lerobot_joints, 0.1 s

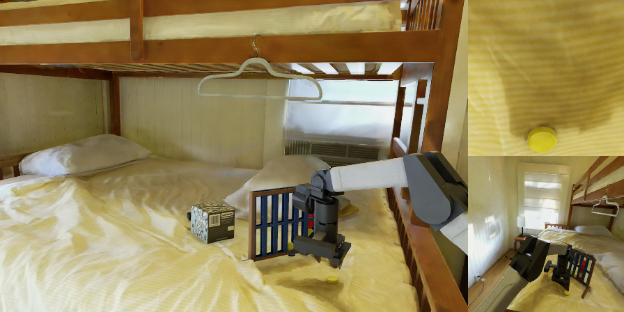R joints -11 144 126 -71 5 -113, 485 -151 46, -1 -9 -100, 98 21 -3, 53. Camera 106 600 482, 70 -69 -19, -70 -72 3
{"j1.pos": -11.0, "j2.pos": 144.3, "j3.pos": 125.7, "j4.pos": -71.0, "j5.pos": 5.3, "j6.pos": -113.3, "grip.pos": 72}

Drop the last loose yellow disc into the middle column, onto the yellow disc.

{"j1.pos": -10.8, "j2.pos": 145.7, "j3.pos": 126.6, "j4.pos": -71.4, "j5.pos": 5.8, "j6.pos": -112.6, "grip.pos": 71}
